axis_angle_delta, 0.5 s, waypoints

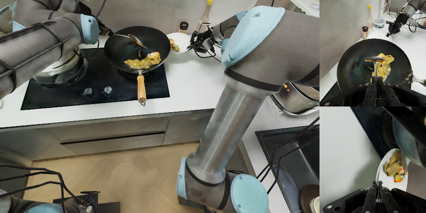R 738 -301 118, 40 50 -77, 48 60 64, 6. L 667 106 284, 28 -59 -76, -90 -44 1, 10. Camera 34 4 742, 48 -12 -87, -14 -99 6

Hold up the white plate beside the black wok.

right position: -2.4 -4.7 -3.9; rotation: 0.42 -0.18 -0.89 13.6; gripper: 0.0
left position: -2.6 -4.3 -6.6; rotation: -0.28 -0.20 0.94 23.8; gripper: 0.0
